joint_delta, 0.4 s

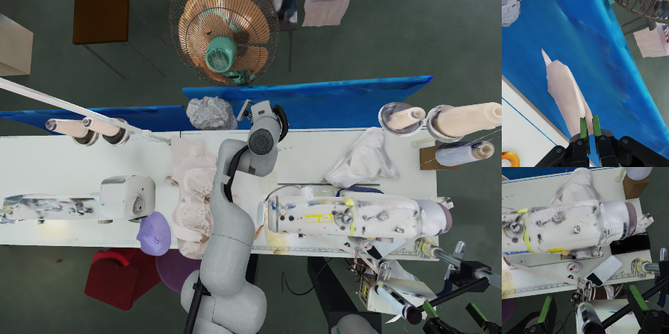R joints -4 -63 -7 -160 -4 125 -5, 348 -308 385, 47 -2 -88, -1 -100 1, 87. L joints -4 69 -12 -52 16 147 -79, 884 76 60, 46 -11 -88, 78 -43 46, 9. Camera 635 86 902, 5 10 -99, 0 -100 -10

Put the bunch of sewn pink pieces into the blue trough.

L494522506525504496494491
